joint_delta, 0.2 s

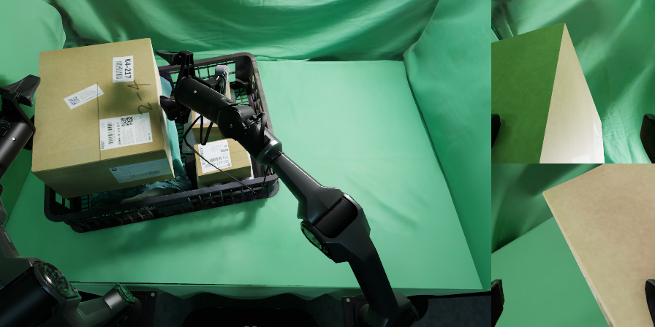R joints 42 133 -129 41 15 77, 473 199 295, 58 79 -18, -49 17 -86, 100. L joints 44 81 -64 -87 49 26, 396 451 312, 97 -10 -22, 17 -32 93, 100. Camera 13 -10 886, 40 3 -92, 4 -100 -2

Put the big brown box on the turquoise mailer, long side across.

R523506515519493511500 L485518520494553481500
